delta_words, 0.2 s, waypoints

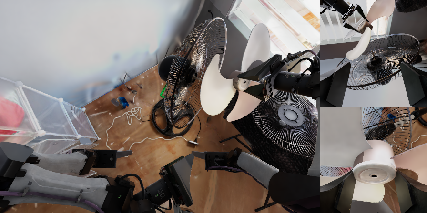R 295 485 223, -47 69 55, 53 72 -45, 64. L 73 484 -40, 87 18 46, -14 98 -12, 87. Camera 726, -1 96 27, 100 2 0

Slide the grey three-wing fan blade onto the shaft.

R left 48 up 22 near 11 tipaway 13 ccw 11 tipleft 6 close 41 L right 0 tipaway 0
